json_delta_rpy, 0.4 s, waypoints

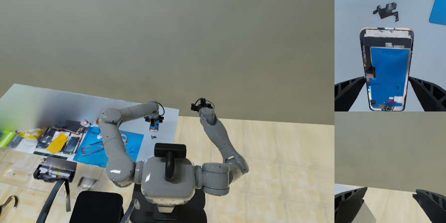R 578 -199 227, 82 8 -57, 9 -100 0, 79. L 502 130 66, 18 0 -98, 0 100 0, 70. Camera -191 7 1265, 55 2 -83, 6 -100 2

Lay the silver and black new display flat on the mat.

{"right": {"position": {"x": 0.1, "y": -0.2, "z": -0.1}}, "left": {"position": {"x": 12.0, "y": 86.0, "z": 4.9}, "rotation": {"roll": -3.6, "pitch": -1.8, "yaw": 22.3}, "grip": 0.37}}
